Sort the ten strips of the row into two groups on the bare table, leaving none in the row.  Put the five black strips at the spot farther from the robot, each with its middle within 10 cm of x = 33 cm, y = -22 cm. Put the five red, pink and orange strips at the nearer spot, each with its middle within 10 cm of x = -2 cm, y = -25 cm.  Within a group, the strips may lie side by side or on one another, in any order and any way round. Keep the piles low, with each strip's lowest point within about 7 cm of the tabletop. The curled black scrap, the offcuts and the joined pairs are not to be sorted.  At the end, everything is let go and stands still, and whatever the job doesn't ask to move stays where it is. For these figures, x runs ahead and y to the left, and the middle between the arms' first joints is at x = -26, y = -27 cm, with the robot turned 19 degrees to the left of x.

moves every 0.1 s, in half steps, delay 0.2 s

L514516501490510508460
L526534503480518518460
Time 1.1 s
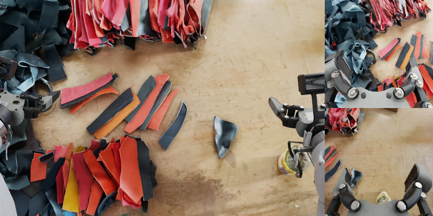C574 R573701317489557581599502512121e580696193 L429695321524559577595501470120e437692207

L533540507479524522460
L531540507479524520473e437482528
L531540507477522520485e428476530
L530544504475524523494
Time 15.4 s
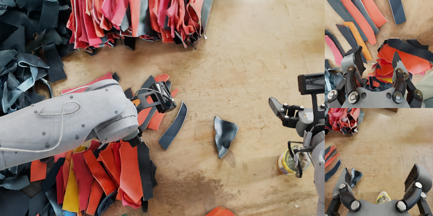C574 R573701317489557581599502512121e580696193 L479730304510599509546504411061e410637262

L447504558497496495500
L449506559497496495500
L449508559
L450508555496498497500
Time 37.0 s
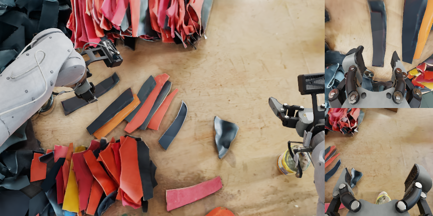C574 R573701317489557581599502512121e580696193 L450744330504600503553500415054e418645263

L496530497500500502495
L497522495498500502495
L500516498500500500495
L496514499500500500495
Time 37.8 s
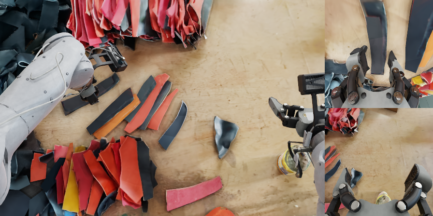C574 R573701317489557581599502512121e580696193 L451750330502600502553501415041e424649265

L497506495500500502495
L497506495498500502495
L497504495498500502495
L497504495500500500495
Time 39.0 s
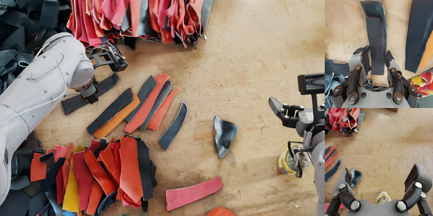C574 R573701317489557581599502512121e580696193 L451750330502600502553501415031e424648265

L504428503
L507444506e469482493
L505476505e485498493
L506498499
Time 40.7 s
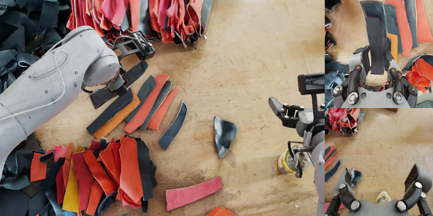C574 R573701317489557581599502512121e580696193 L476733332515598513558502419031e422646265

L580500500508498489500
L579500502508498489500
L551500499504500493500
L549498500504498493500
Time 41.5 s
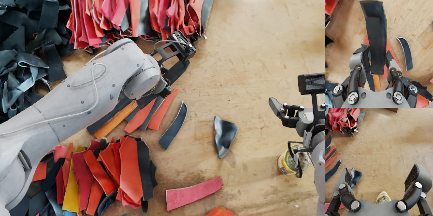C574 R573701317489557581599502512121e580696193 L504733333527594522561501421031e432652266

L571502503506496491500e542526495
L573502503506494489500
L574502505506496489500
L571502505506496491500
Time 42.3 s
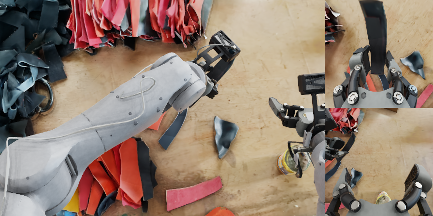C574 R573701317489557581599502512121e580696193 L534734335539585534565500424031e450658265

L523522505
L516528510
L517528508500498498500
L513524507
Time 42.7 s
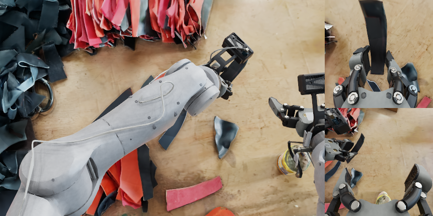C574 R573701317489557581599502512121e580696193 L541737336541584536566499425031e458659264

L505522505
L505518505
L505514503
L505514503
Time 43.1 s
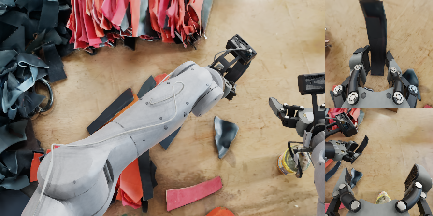C574 R573701317489557581599502512121e580696193 L543741337542583536566499425031e464659262

L505514503
L503514505502500500500
L501508504
L498506502500498500514
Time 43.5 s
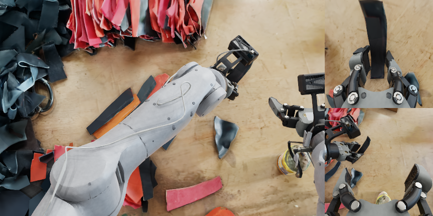C574 R573701317489557581599502512121e580696193 L545743337542583537566499425031e469659261

L496504501500498500514
L496502501500500500510
hold
hold
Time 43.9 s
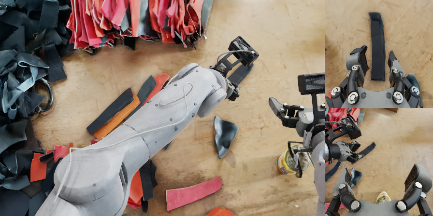C574 R573701317489557581599502512121e580696193 L545744337542583537567499425044e470659261

hold
hold
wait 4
L479468485493498505517
L457436473486498507517
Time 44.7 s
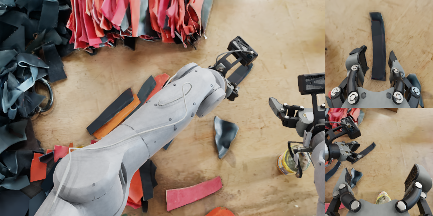C574 R573701317489557581599502512121e580696193 L545744338542583537566499425044e466659262

L447440479489500504511
L442464484491500502500
L434484484491500504500
L433490486493500503500
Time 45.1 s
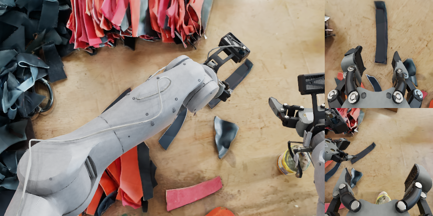C574 R573701317489557581599502512121e580696193 L533735333537588530568496426061e452658264

L433494486493500503500
L432498484491498504500
L434498484491500504500e450508487
L434498484491500504500e450508483
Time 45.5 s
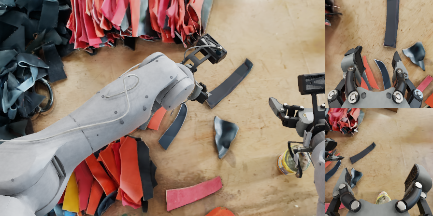C574 R573701317489557581599502512121e580696193 L519734330534591525568494427061e440658264

L431498486491498502500
L431498486491498502500
L430500485491498504500
L434500484493500505500
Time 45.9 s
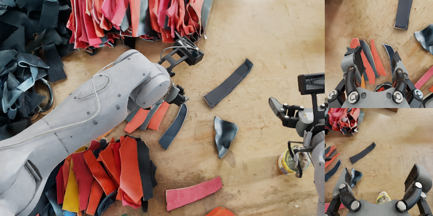C574 R573701317489557581599502512121e580696193 L505734327531593519569491428061e430658262

L432500484493500505500
L430502483491500504500
L431504486491498502500
L433504486491498502500e466504478
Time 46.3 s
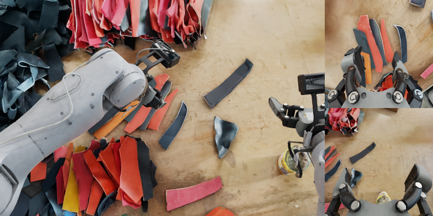C574 R573701317489557581599502512121e580696193 L490735324528595513569490429061e421657259

L432506484491500504500e470504479
L440506485493498505500
L461504490
L471504490496500501500
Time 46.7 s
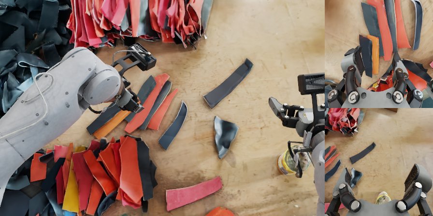C574 R573701317489557581599502512121e580696193 L476736321525597508571488430061e415657256

L471504490
L469504493496500501500
L475504493496500501500
L480502496
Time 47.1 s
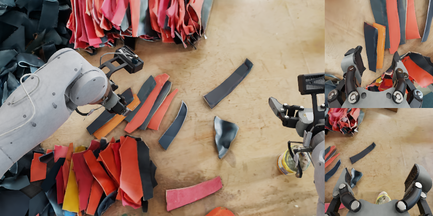C574 R573701317489557581599502512121e580696193 L470737319524597505570486430061e412656254

L480504498497498504500
L484502497
L486502499
L484502499
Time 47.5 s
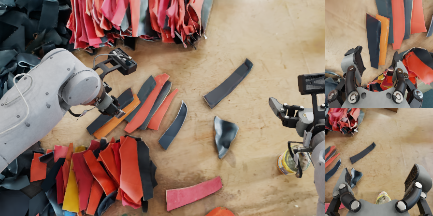C574 R573701317489557581599502512121e580696193 L467738318523597504571486431061e410655253

L486502497498498502500
L491502496
hold
hold
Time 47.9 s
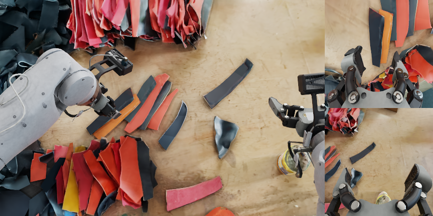C574 R573701317489557581599502512121e580696193 L465738318522597503571486431061e410655253

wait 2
L498512500493500505495
L498524498485500511495
L502528500485500513495
L504528501487500514495
L500530502492498509495
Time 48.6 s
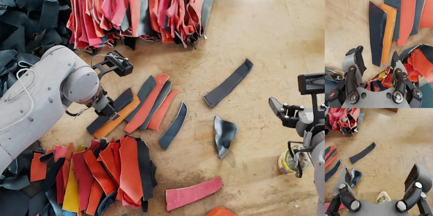C574 R573701317489557581599502512121e580696193 L464742317516599495572485433056e414656256

L502532502498500502495
L498528502500500500495
L498524498500500500495
L500516500500500500495e507494508
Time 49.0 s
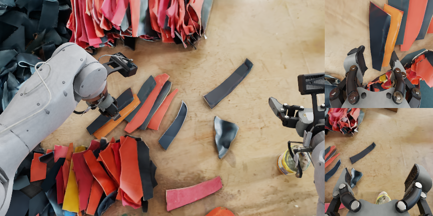C574 R573701317489557581599502512121e580696193 L464748317513599492573485434049e420657258

L500514500500500502495e507492508
L498508502500502502495
L500506498500500500495
L501506496500500500495
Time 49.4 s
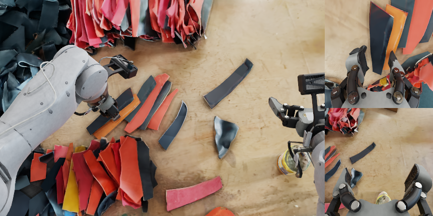C574 R573701317489557581599502512121e580696193 L464749318513599492573485433042e421657259

L501506496500502500495
L501506494500502502495
L501506494500500502495
L501504494498500500495
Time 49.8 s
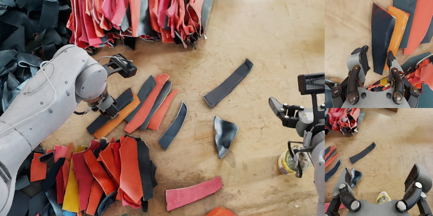C574 R573701317489557581599502512121e580696193 L464750318513599493573485434036e421657259

L504504493498502500495
L503504495498502500495
L501504496500502500495
L501504496500500500495
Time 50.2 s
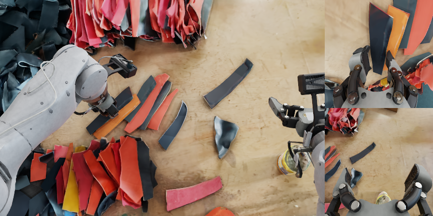C574 R573701317489557581599502512121e580696193 L464750318513599492573485434030e421657259

L501504496500500500495
L501504496500500500495
L501494496500500500508
L501486496
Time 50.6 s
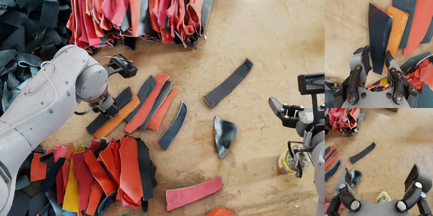C574 R573701317489557581599502512121e580696193 L464750318513599492573485434030e421657259

L500454498
L501426504
L504442511
L504474511
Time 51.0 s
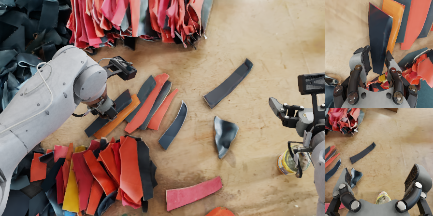C574 R573701317489557581599502512121e580696193 L464743316512599491573485434030e419656259

L503494505
L503494505
L501494504
L501494504
L502496502
L502496502
L502496502
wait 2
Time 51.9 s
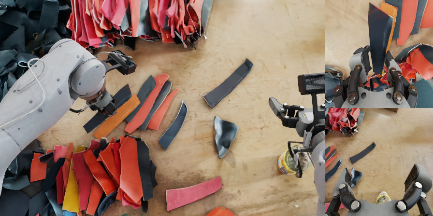C574 R573701317489557581599502512121e580696193 L464740317513599492573485434030e417654259

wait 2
L527486508504498499500
L552474513511498496500
L567468514514500493500
L569476514514498493500
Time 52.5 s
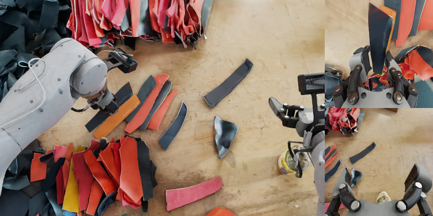C574 R573701317489557581599502512121e580696193 L469738319514599496574487434030e417654259

L572484517513498495500
L573488513511500494500
L575492514512498492500
L574498516514496493500
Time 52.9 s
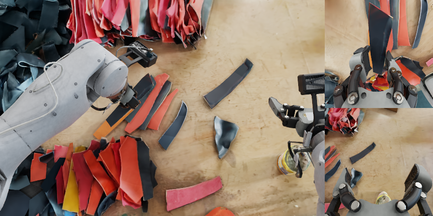C574 R573701317489557581599502512121e580696193 L482734322518598505575489435030e421654260

L575500514513498495500
L575502512511500494500
L575504514511498494500
L567508514511496496500
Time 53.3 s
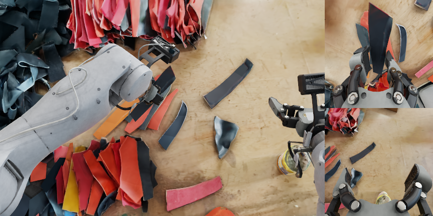C574 R573701317489557581599502512121e580696193 L498732325523596515576492435030e427656262

L567508512511496496500
L569508512511496496500
L567508512511496496500
L567508514511498496500
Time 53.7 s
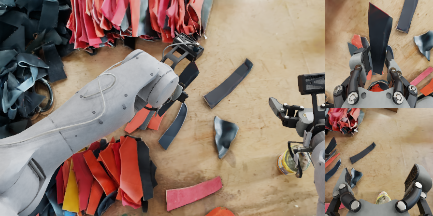C574 R573701317489557581599502512121e580696193 L512732329526593524578494437030e436658264

L569508514511498496500
L567508514511496496500
L567514514511496494500
L564520516511496494500
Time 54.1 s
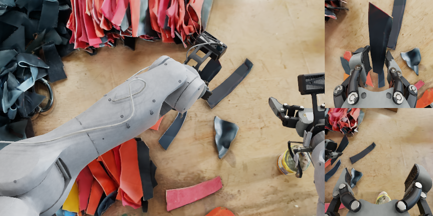C574 R573701317489557581599502512121e580696193 L527732332529590533579497439030e447659264

L557522512509496496500
L535518507506498499500
L519526506
L512532509502498500500
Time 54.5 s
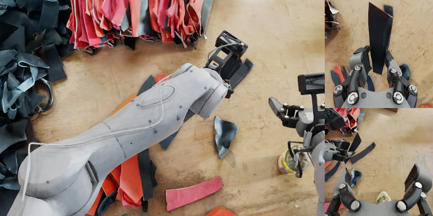C574 R573701317489557581599502512121e580696193 L539734335532586540580498440030e457661263

L513532507
L511528506
L507524506
L505518505502498502500
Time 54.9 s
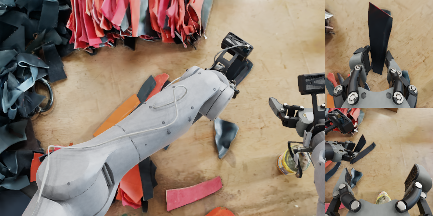C574 R573701317489557581599502512121e580696193 L542739336533585541580498440030e464661261

L503516505
L504516503
L504516503
L503516505502500500500
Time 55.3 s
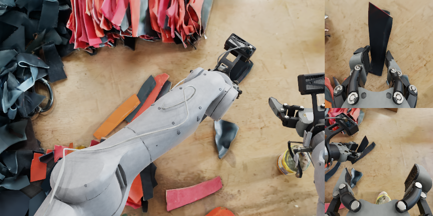C574 R573701317489557581599502512121e580696193 L544742337532585541581498441030e469660260

L499510504
L496508501502500502514
L496506499500500502514
L496506499500498502510
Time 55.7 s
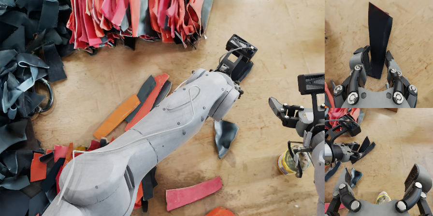C574 R573701317489557581599502512121e580696193 L545743338532585542580499441034e472660259

L496504501
L496504499
L496504499
hold
